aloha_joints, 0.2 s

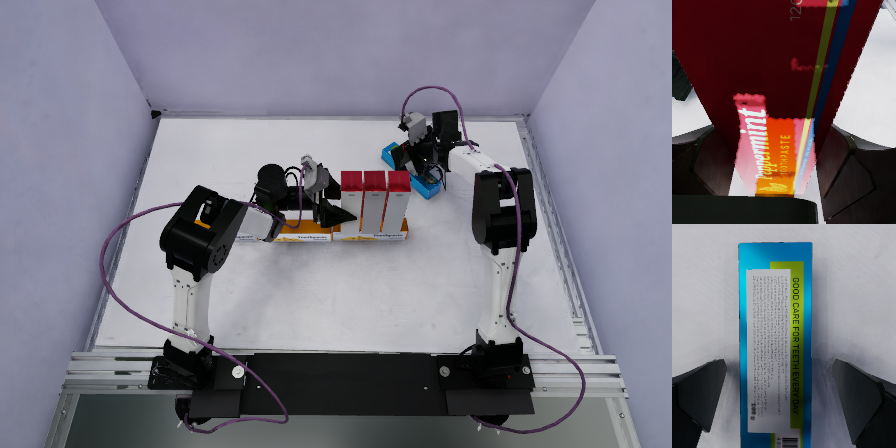R joints 6 133 98 -14 -24 -23, 554 -193 32, 55 46 -70, 63 -78 -2, 91. L joints -25 120 56 68 65 -3, 353 -26 142, 0 -100 0, -100 0 0, 52. Camera -160 6 960, 49 1 -87, 0 -100 -1
[-0.435, 2.090, 0.982, 1.189, 1.138, -0.061, 0.57, 0.102, 2.328, 1.711, -0.250, -0.411, -0.407, 1.00]

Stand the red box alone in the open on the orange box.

[-0.435, 2.093, 0.983, 1.194, 1.138, -0.061, 0.49, 0.110, 2.342, 1.726, -0.250, -0.389, -0.399, 1.00]
